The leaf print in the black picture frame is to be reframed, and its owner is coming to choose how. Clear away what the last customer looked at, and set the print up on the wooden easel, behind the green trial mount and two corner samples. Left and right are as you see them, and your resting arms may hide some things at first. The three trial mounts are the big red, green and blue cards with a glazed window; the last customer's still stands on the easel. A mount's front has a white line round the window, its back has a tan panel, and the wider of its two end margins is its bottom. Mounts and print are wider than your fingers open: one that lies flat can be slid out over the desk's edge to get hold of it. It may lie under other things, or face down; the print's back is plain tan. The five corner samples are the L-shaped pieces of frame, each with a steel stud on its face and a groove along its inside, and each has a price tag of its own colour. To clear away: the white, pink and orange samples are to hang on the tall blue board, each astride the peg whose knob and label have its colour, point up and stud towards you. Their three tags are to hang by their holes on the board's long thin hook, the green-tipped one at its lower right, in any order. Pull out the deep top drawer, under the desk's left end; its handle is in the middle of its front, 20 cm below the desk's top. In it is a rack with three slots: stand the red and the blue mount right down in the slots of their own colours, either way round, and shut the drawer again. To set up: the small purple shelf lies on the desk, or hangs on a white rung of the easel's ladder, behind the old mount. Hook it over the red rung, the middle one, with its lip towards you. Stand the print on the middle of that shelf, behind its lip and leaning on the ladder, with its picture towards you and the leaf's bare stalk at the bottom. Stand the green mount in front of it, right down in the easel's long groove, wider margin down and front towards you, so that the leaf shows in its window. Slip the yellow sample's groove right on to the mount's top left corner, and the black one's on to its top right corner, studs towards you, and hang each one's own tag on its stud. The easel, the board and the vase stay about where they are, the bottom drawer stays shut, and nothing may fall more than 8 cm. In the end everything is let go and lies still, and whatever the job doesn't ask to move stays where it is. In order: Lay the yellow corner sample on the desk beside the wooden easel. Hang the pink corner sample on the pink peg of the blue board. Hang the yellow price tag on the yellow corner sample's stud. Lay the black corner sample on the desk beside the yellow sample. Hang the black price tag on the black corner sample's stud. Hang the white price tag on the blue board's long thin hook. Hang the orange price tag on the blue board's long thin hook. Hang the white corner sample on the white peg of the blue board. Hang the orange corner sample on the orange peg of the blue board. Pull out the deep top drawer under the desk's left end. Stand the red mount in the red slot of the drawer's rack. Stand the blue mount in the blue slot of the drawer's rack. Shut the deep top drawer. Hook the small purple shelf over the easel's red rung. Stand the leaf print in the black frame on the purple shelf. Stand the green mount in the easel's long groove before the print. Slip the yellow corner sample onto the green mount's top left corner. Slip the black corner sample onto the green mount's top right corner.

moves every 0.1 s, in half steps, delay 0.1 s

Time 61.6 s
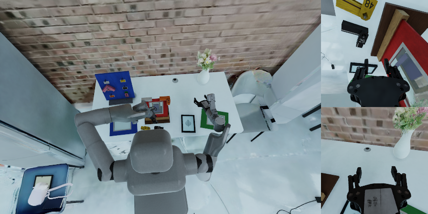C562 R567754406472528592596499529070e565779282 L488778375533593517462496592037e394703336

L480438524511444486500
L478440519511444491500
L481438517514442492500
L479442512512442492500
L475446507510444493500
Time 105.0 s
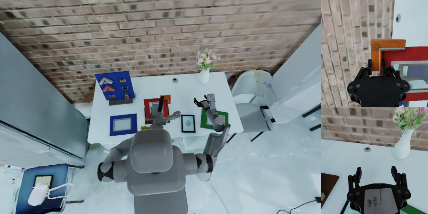C562 R567754406472528592596499529070e565779282 L501744400517522596502597478021e427771312

L518472507503506497490e523504498
L509474505505510491490
L501466508506508489490
L500462511506506489490
L495456518506504489490
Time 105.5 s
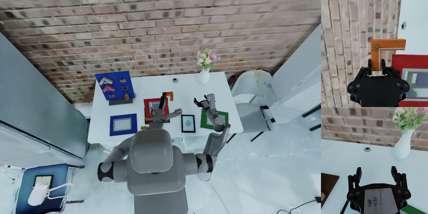C562 R567754406472528592596499529070e565779282 L504737402524516596507598481021e429771313

L488452523503502488490
L477460526503500488490e486484524
L470468526502498490490e478486519
L453486528502496495490
L450494525501496493490
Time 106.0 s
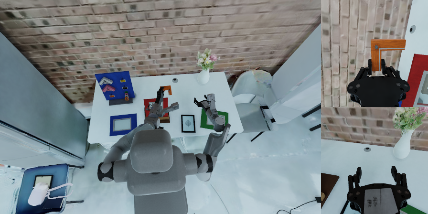C562 R567754406472528592596499529070e565779282 L499729408526512596515597483021e426769316

L436506524499494492490
L428508526496496491490
L410512529498494490490e453506473
L395512534499492487490e451506465
L389518532499492487490
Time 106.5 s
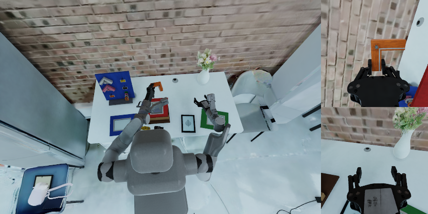C562 R567754406472528592596499529070e565779282 L481730415523511597524595483021e418771310

L387520531499492487490
L391540520499492487490
L393556511498492486490
L392578502495492485490
L386584500495492485490
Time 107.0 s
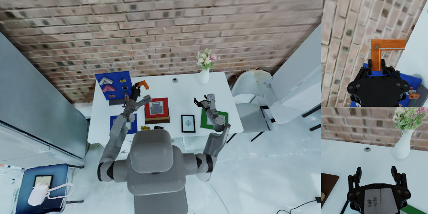C562 R567754406472528592596499529070e565779282 L452738420519508598539591485021e410774295

L384592499497492484490
L383592498496490482490
L381596494496490482490
L383592493499492483490
L381594490498492481490
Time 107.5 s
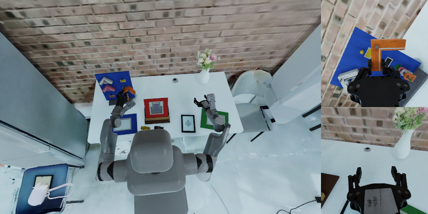C562 R567754406472528592596499529070e565779282 L424758420515504599554583488021e407776278

L381590488498490481490
L382590485499490483490
L383590484499492483490
L391592501498492481490
L401588518498492481490
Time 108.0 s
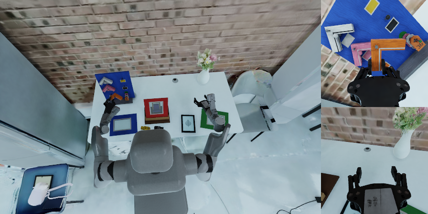C562 R567754406472528592596499529070e565779282 L398777417510501600567574492021e406775273

L444550516500494489490
L481514506
hold
hold
hold
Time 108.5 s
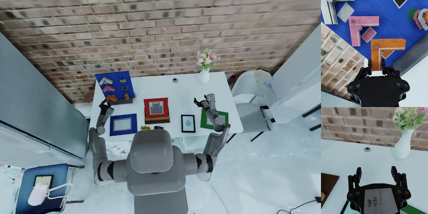C562 R567754406472528592596499529070e565779282 L389786419506501600572569494021e405775278

hold
L501502506
L499504512502500499490
L498506521
L499508527
L498506529
L498506529
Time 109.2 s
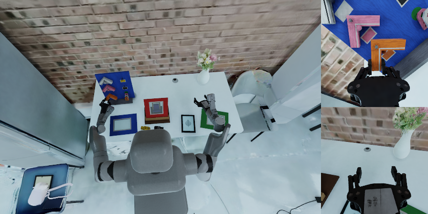C562 R567754406472528592596499529070e565779282 L388786424506500600572569495021e405775282

L498504521
L498502516
L500504515
L500504515
L500504515
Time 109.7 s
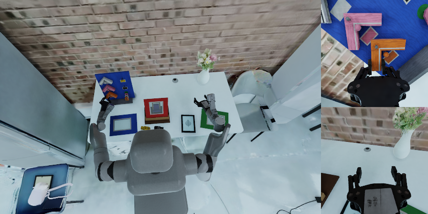C562 R567754406472528592596499529070e565779282 L387787429506500600572569495021e405774287

L501508508
L503510501
L502512499
L501512497
L502510499
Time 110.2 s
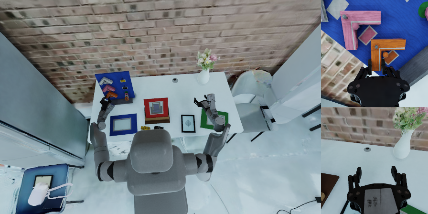C562 R567754406472528592596499529070e565779282 L387788430506500600572569495021e406774289

L502506499
L502504499
hold
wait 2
L502502499500500500514
L502502499500500500514
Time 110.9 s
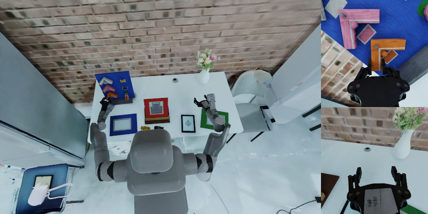C562 R567754406472528592596499529070e565779282 L387789430506500600572569495022e406774289

L500502500500500500512
hold
hold
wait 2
L500502480
L497500460
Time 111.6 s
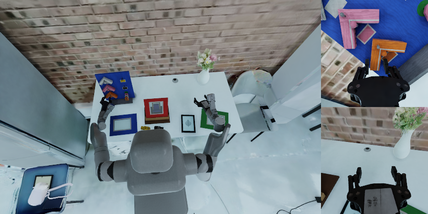C562 R567754406472528592596499529070e565779282 L388789429507500600572569495034e406774286

L494504448
L492504447
L490498423496498482500
L486490401495496465500
L487496377494494457495
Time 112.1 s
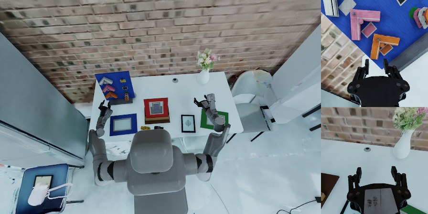C562 R567754406472528592596499529070e565779282 L386787412505500600581559496034e408774270

L494502365491494451495
L495510357490492448500
L499508356492492447500
L501518355492492447500
L502526357492492449500
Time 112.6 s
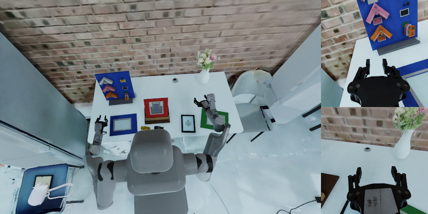C562 R567754406472528592596499529070e565779282 L386788378501504600599514499030e419769242

L503536359492490449500
L503542359491490449500
L504538376491490456500
L504530395492492462500e521436438
L506524416494494468500e501440449
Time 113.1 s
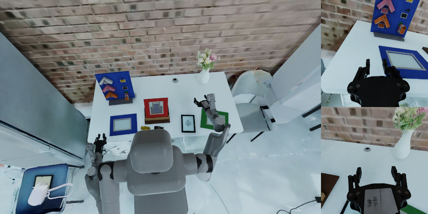C562 R567754406472528592596499529070e565779282 L386795346495509599595470508030e433757223

L509526426493496475500
L508536439494496476500
L505548447495494474500
L506560464493494470500e482488493
L509570476492494468500e471496498
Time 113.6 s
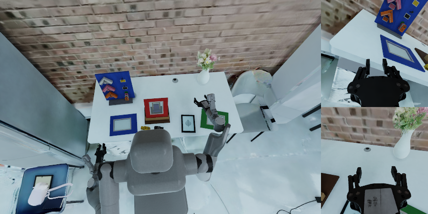C562 R567754406472528592596499529070e565779282 L388803333493514599586451513030e434750217

L514582487493496466500
L515590493495494460500
L514602511496490451500
L515612524493486444500
L518612536494486442500
